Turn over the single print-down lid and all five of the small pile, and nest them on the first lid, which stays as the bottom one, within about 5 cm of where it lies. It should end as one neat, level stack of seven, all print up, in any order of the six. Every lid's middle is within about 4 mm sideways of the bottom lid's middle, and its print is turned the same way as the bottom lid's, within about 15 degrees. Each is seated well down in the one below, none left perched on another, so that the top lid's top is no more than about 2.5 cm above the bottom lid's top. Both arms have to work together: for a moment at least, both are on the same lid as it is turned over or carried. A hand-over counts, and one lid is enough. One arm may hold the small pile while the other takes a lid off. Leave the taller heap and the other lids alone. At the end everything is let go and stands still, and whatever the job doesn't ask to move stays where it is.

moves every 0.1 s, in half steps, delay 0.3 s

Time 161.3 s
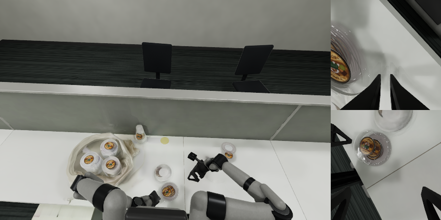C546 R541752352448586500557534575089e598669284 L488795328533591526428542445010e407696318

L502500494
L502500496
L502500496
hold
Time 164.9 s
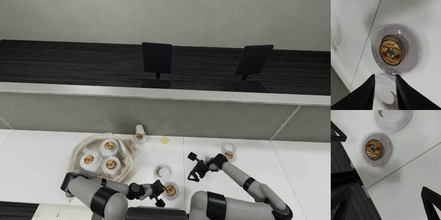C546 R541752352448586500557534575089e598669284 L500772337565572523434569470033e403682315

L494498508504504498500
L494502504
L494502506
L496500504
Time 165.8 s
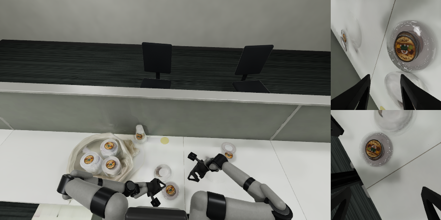C546 R541752352448586500557534575089e598669284 L499769340573565523439576478039e401681313

hold
hold
hold
hold
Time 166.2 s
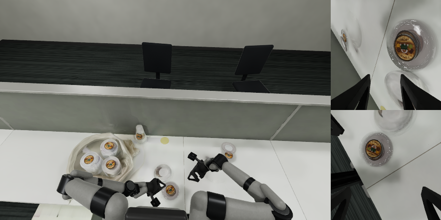C546 R541752352448586500557534575089e598669284 L499769340573565523439576478039e401680313

hold
hold
hold
hold
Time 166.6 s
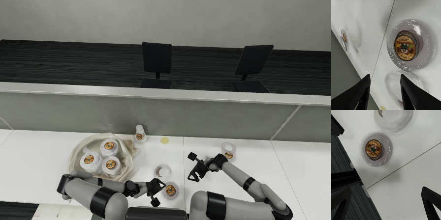C546 R541752352448586500557534575089e598669284 L499769340573565523439576478039e401680313

hold
hold
hold
hold
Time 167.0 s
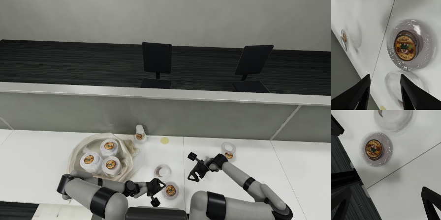C546 R541752352448586500557534575089e598669284 L499769340573565523439576478039e401680313

done
